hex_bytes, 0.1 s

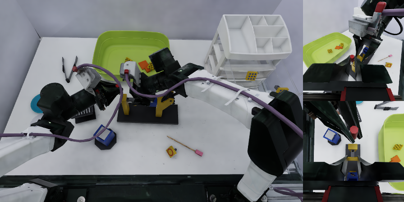R -48 568 330, -81 59 3, 4 -1 100, 34. L -100 508 334, 79 2 61, 61 0 -79, 13. Camera 704, 2 87 49, 100 -3 0

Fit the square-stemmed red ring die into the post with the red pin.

817800822800800800FFF7E98087FC800800800FFF
